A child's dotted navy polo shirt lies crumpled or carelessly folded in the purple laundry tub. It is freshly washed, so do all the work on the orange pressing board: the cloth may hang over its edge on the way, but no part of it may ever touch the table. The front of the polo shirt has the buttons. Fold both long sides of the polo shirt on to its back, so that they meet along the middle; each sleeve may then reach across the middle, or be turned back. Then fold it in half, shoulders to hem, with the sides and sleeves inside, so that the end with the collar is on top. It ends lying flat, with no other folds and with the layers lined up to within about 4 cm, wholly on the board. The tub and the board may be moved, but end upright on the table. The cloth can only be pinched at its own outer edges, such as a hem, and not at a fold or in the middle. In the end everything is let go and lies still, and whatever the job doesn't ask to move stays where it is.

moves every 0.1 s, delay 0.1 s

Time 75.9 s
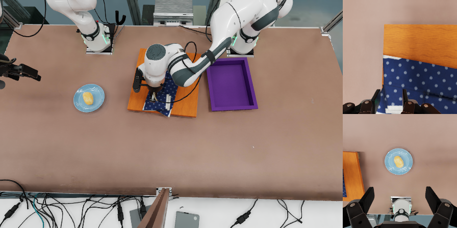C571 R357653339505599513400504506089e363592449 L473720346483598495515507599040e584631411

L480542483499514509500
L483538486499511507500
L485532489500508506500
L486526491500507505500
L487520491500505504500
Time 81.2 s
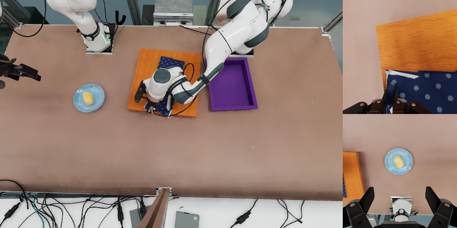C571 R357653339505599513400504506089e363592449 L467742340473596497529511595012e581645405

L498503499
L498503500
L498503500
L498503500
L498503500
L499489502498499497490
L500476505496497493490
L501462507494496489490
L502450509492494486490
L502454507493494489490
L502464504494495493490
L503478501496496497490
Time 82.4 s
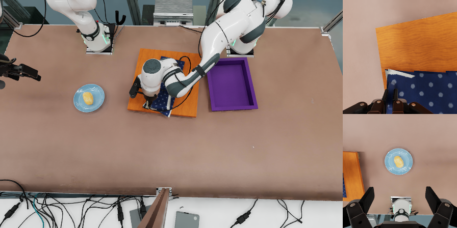C571 R357653339505599513400504506089e363592449 L466732343485599492529512595012e577643409

L505488498497497498490
L505492497498497499490
L504492499498497499490
L502491501
L501491502
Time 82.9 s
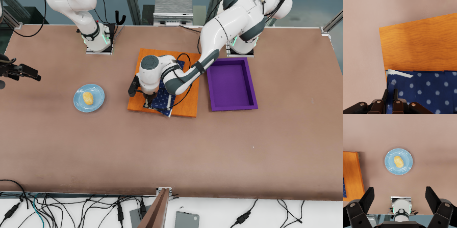C571 R357653339505599513400504506089e363592449 L467731342486599490527513595012e577641410

L502493503
L502496503
L503500503
L502502502
L501503501
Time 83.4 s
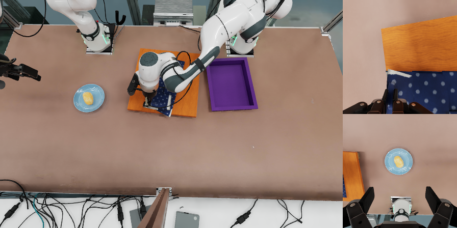C571 R357653339505599513400504506089e363592449 L467729343487599489526514595012e577640411

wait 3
L498499499
L498499499
L498499499
L498499499
hold
hold
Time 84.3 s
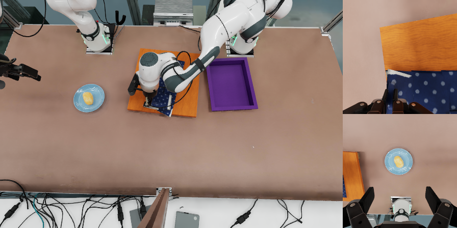C571 R357653339505599513400504506089e363592449 L468729343487599489527514595012e577640411

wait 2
L499509498502501503490
L498518496504502506490
R508510500499492500488 L498527494505503509490
R517520501498485499488 L498534495507504511490
R524530501496478499476 L497535498508505511490
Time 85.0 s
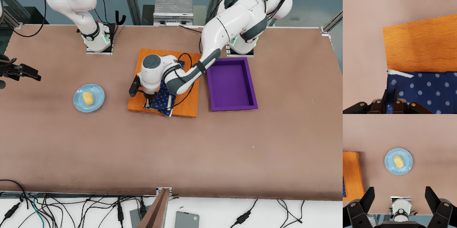C571 R358654339505599513400505501077e363592449 L468733340482598489526515595012e578641409

R529536502495475499488 L495532500509505511490
R530538506495474499476 L494521503507504508490
R529536509495473499488 L493512505506503506490
R527533511494473499477 L493505507505502504529
R526532512494473499488 L493502507504502504529
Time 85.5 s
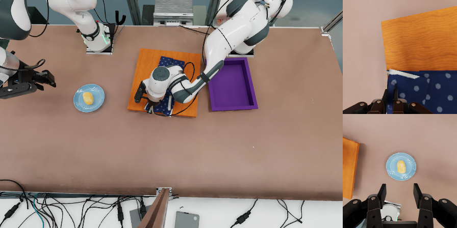C571 R370669337504599510406507467045e365592450 L468740339476597493528513595017e581644405

R523528512494476500489 L498487507504502503529
R520524512495478500500 L504474507504502503518
R517522511495480501500 L511461506503502502505
R510514509496486501500 L514466506503502501500
R510514508496486501500 L523465512503499496500
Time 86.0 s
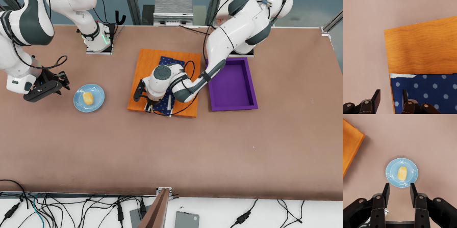C571 R378678339503600508416507446040e366591452 L467733338472596495527513595040e583641406

R510515508495485501500 L529466517504496492500
R513517507495483502500 L533463521505493490500
R510514508496487502500 L526471518504494491500
R511514509496486502500 L529470518504492491500
R511515508495485502500 L531471519504491490500
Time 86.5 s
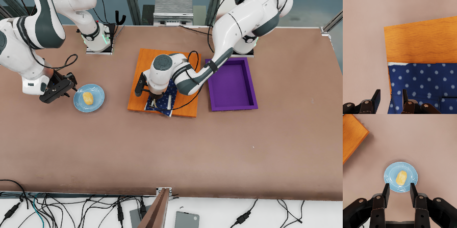C571 R383684339502600506425506434040e367591452 L475720342480598496524509597040e586631409

R511516507495484502500 L534471519504490489500
R508514508496486502500 L530475516503491491500
R507512508496487502500 L527476514503492492500
R506510507496489502500 L525480513503492492500
R505509506496490502500 L523483511503493493500
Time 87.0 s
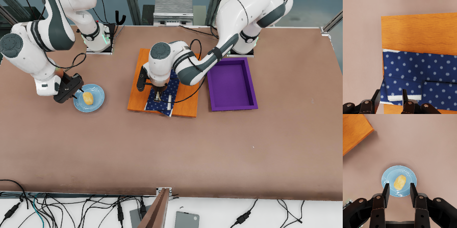C571 R388690340502600504437504422040e368591452 L484710347492600498515503599040e588624413

R505508506497491502500 L520485510503493494500
R503506506497492501500 L517487509502494495500
R502505505497493501500 L515489508502495495500
R501505504497494501500 L513491508502496496500
R502504504497494501500 L512491508502496496500
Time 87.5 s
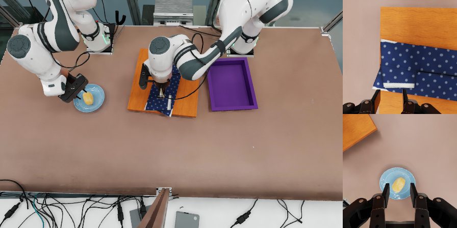C571 R389692340501600503443503418040e368591452 L488706349497600499511501599040e589622415

R503504504497494501500 L511491507501496497500
R503505504497494502500 L511490507501496496500
R502504504497495502500 L509492507501496497500
R500503504498497502500 L507494506501497497500
R499502504498497501500 L505496505501497498500
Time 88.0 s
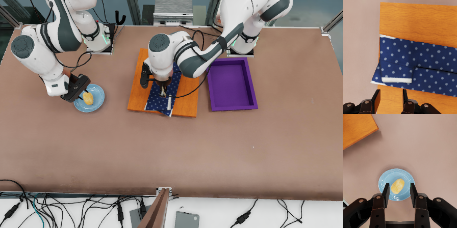C571 R391693340501600502446503416040e368591452 L490704349499600499508501600040e589620416

R498501503498498501500 L505498505
R498501503498498501500 L504498504
R498501503498498501500 L504498504
R498501504498498501500 L503497504
R498499504 L502497503
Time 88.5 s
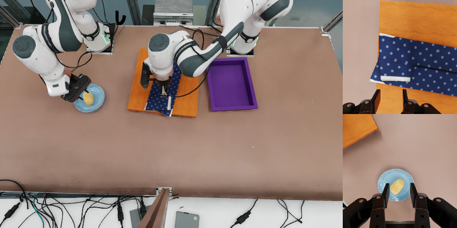C571 R391694340501600501447502415040e368591453 L491704350500600500507500600040e589620416

R499498504 L501498502
R500497503
R500497502
L501502500
hold
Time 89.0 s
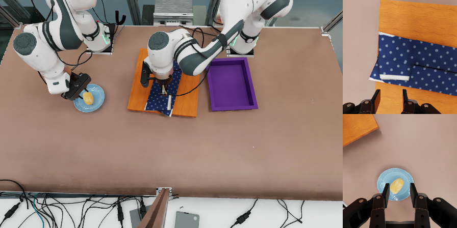C571 R390693342500600500448500415040e368591454 L491703351501600500506500600040e589619417

hold
R500502499
R500501498
R500501498
R500501498
R500501498
R500501498
R500501498
R500501498
R500501498
R500501498
R500501498
R500501498
R500501498
R500501498
R513506498501499500500 L514497503501496502500
R525511498502498500500 L528494506502491503500
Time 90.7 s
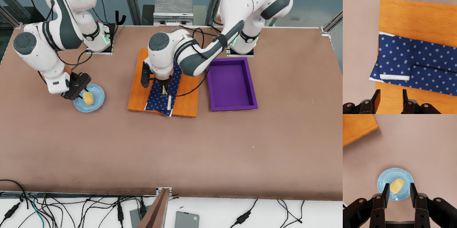C571 R391694342500600500448501414040e369591453 L492704351499600501504499600040e592617418

R537516497502496499500 L543492508502487504500
R535514497502497499500 L541491508502488503500
R538514496503498499500 L544490510501488503500
R539514496503499498500 L544490513501487503500
R543514496503499498500 L546491515501485503500
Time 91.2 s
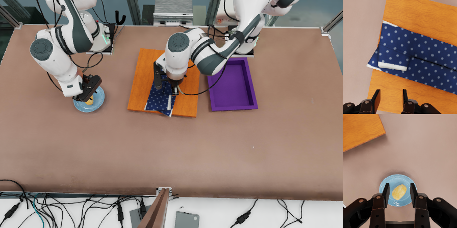C571 R402699342500600503454502411040e371592449 L504701352493600504490495599040e601609422

R536511496503499498500 L538492512501488502500
R539512497503499497500 L540491512501487502500
R541512497503499497500 L540490512501486503500
R545514497503499497500 L543489512501485504500
R539511498503500497500 L535490510500488503500
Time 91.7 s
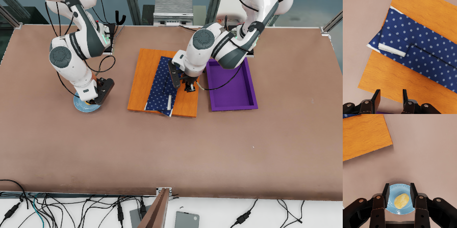C571 R414705341500600505459505409040e374595443 L520699355488599506473491596040e609600433

R541512498504500497500 L537489510500488503500
R542513497504500497500 L537487511500488503500
R546514497504500496500 L541487511501487504500
R539511499504501496500 L535488508500491503500
R541512499504500496500 L537487507500491503500
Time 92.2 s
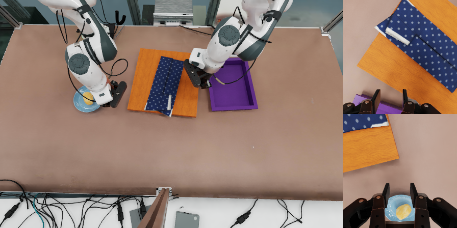C571 R427711340500600507464507407040e378598436 L535697359483598507456486589040e614594445

R543512499504500496500 L538486507501490504500
R548513499505500496500 L542485508502489504500
R541510500505501497500 L534486506502492503500
R543511500505500497500 L536485508502492503500
R543512501505500497500 L536484511504491504500
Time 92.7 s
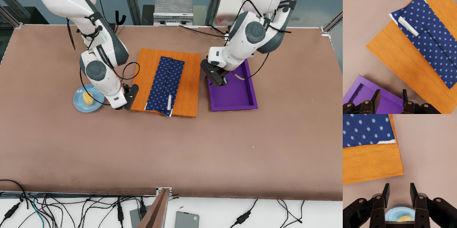C571 R439716339502600509468509406040e383603430 L549694361478597507442481580040e616591457

R546513502506499497500 L540483512505489504500
R538509503506500497500 L533484510503492503500
R539510503506500498500 L534483510503492504500
R541510502506500498500 L535483511503492504500
R545511502506499498500 L540483512504490505500
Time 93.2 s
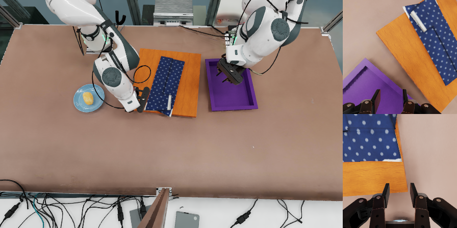C571 R452722339503599512473512405040e388609424 L563692363472596508431474568040e618590466

R538509502506500498500 L532484510503493504500
R534512502506500498500 L533484510504492504500
R530516502506501499500 L533483511504491504500
R528517502505501499500 L536483510505490505500
R525514503505501499500 L531484509504492504500
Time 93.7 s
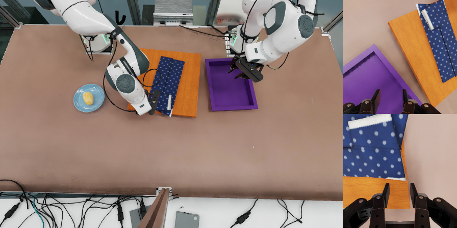C571 R463729339504599515476516404040e393616418 L578689366467594509423467555040e619590473

R518517503504501499500 L518486506502496503500
R512517503504502499500 L505488504
R508517503503503500500 L496490503
R507515502502503499500 L494491502
R507511501501503499500 L494491502
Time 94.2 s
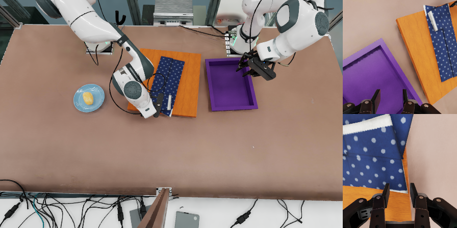C571 R466737339503598518477518404040e396621415 L584687368464593509420465549040e619591476

R507509501 L495492501
R507507501 L495492500
R507506501 L496494498
R506506502 L498497498
R506507502 L499499498
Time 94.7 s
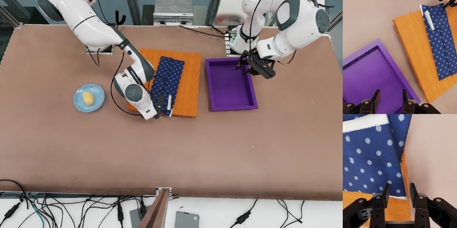C571 R466741339504598518477518404040e397623414 L583685368464593509422465551040e619591477

R506505502
R506503502 L501502499
R505500502 L501502499
R505498501 L501502499
R505497501 L500502499
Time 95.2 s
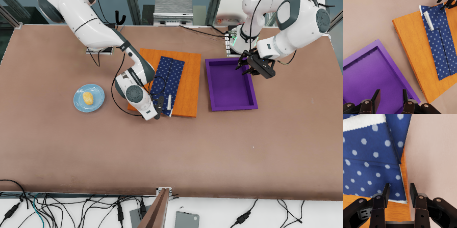C571 R466743340504598518477519405040e397624413 L583685368464593509422465551040e619591477

R505497501 L500502499
R505497501 L500502499
R504497501 L500502499
R503498501 L500502499
R501499501 L500502499
hold
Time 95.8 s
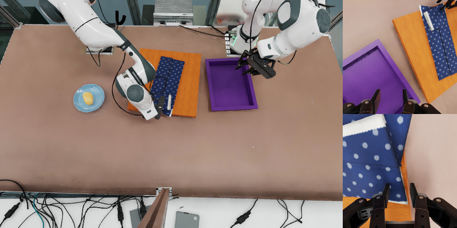C571 R467742339504598518475518405040e397624413 L583685368464593509422465551040e620591477

hold
hold
hold
hold
hold
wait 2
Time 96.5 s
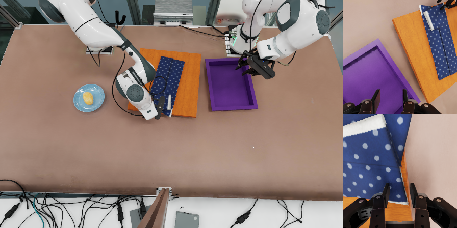C571 R468742340505598518475518405040e397624413 L583685368464593509422464551040e620591477

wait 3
R499503502
R500506502
R500508503
R500508503
R500506502500499500460
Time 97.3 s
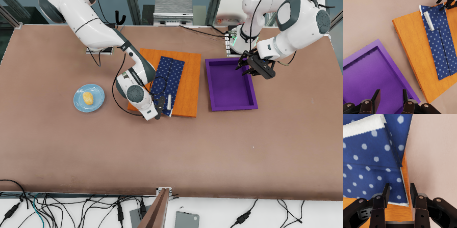C571 R468743340505598518475519405040e397624413 L583685368464593509422464551040e620591477

R500506502500499500460
R500506501500499500462
R499508500499499500480
R501509502499499500487
R501509502499499500487
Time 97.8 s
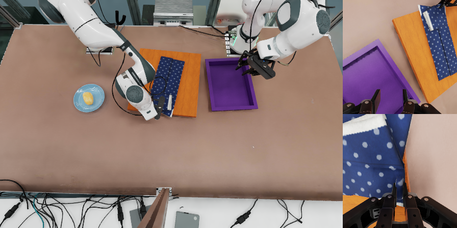C571 R468742340505598519474520405013e397624413 L583685368464593509422464551040e620591477

R500509501499499500487
R500508501
R500508501
R499508501
R499508501
R499508501
R499508501
R499508501
R499508501
R499508501
R499508501
R499508501
R499508501
R500493503494499502490
R501477505489499503490
R500462508484499505490
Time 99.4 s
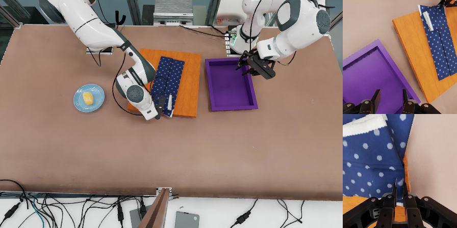C571 R469742340506598518475518405013e397623415 L583685368464593509422464551040e620591477

R496448511480499507490
R492452511484500506490
R487463509488500505490
R484477504493500504490
R482489499494501503490
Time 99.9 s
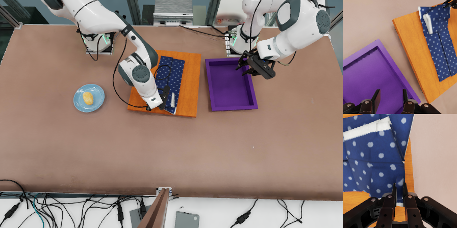C571 R472731344502600505476505403013e398615422 L583685368464593509422464551040e620591477

R484494496495501503490
R487494496495501503490
R490491499496500502490
R495490501497500501490
R498491502
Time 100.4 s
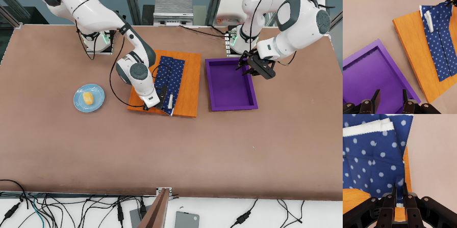C571 R468730342500600501475501403013e397613423 L583685368464593509422464551040e620591477

R500495502
hold
R500503499
R500504497
R501504497
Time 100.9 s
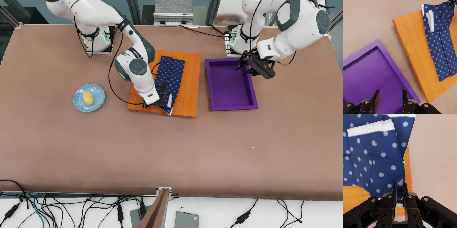C571 R468728343500600500475500403013e396611425 L583685368464593509422464551040e620591477

R502503497
R503503498
R503503498
R503503498
R503503498
R503502498
R503501498
R503500498
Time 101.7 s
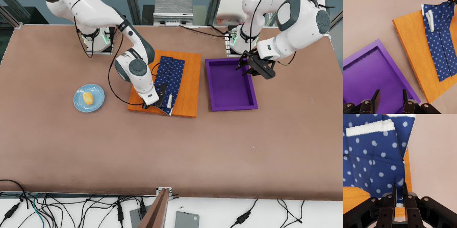C571 R468729343500600500475500403013e396611425 L583685368464593509422464551040e620591477

R503499498
R502499498
hold
hold
hold
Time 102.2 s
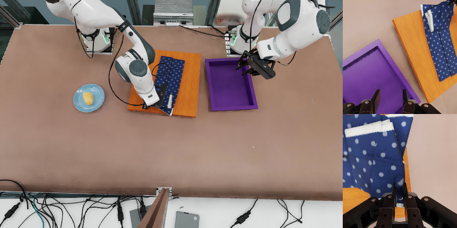C571 R468729342500600500474500403013e396611425 L583685368464593509422465551040e620591477

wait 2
R502483513494500502490
R505466525487500504490
R508452539482500505490
R507443554479501505490
R501447560480501504490
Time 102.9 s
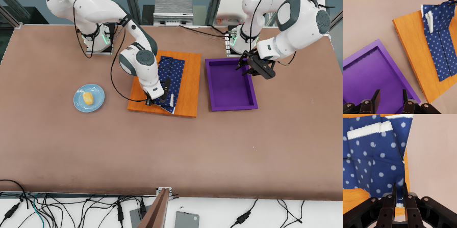C571 R474721347495599486477485404013e396607431 L583685368464593509422465551040e620591477

R495456559482502503490
R490467551485502502490
R489476547486502502490
R491481546486502502490
R492484545486502502490
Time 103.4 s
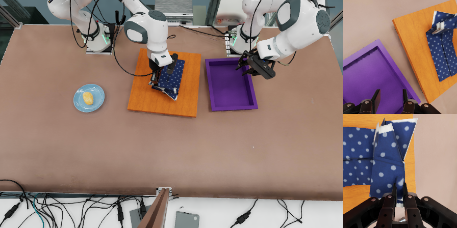C571 R479708366490593464478462410013e393598448 L583685368464593509422465551040e620591477

R494486549486501502490
R494488552486501503490
R493489552486502503490
R493493552486502503490
R493496551485502503490
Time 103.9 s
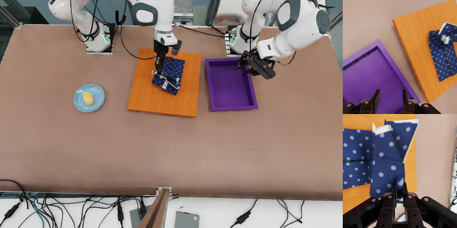C571 R483705381487585449480448417013e392595455 L583685368464593509422465551040e620591477

R492499548486502503490
R493502547486502503490
R494505547486501503490
R495508544486501503490
R496515542487501504490
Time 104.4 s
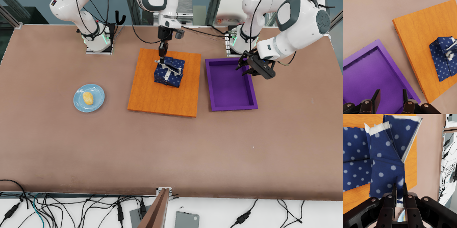C571 R485706399484574435482433428012e395595460 L583685368464593509422465551040e620591477

R498522541487502504490
R499526537488502504490
R501531535489502503490
R503533533489501503490
R504532529490501503490
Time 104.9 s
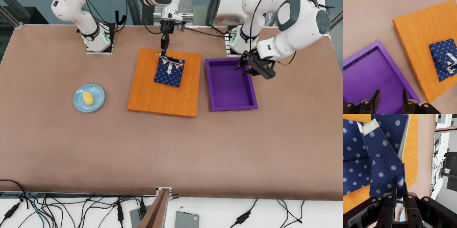C571 R487714414482563425485422439012e403599462 L583685368464593509422464551040e620591477

R504535527490502503490
R504537526491502503490
R504537523492502503490
R503535521494501502490
R502531518496501501490
